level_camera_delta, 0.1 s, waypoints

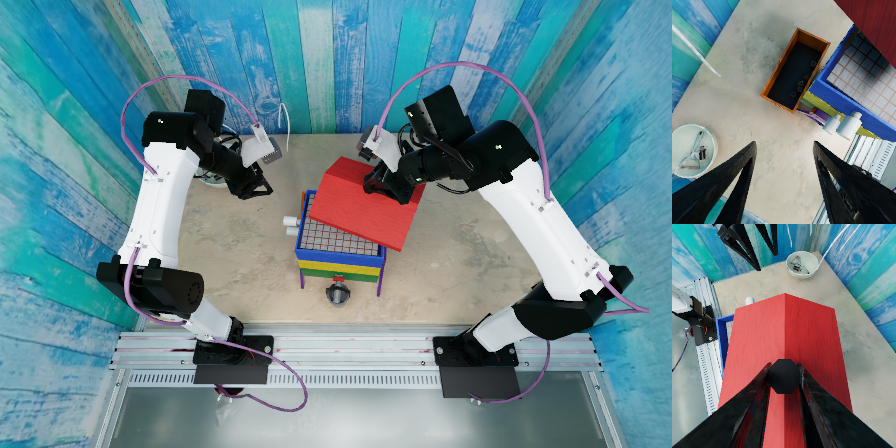R 59 488 372, -62 73 29, 41 -1 91, 24. L -180 558 432, 44 86 25, 47 1 -88, 59. Camera 852, -2 87 49, 100 2 0

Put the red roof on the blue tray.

R463500479499484502476 L500500501500499500499
